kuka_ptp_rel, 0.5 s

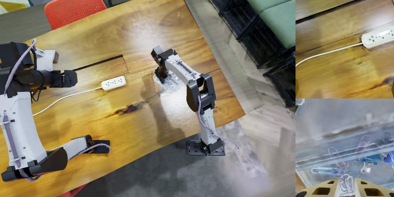R joints 29 137 113 -68 0 87, 394 -84 20, -3 -1 -100, -84 -55 2, 14. L joints 14 77 98 -85 7 12, 270 356 312, 47 -1 -88, 1 -100 1, 94. Camera 14 -1 855, 30 1 -95, 1 -100 0

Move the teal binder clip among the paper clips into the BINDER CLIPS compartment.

R: PTP_REL {A1 -0.99, A2 -4.52, A3 5.81, A4 -7.70, A5 -0.79, A6 1.71}
R: GRIP(12.4)
L: GRIP(94.0)
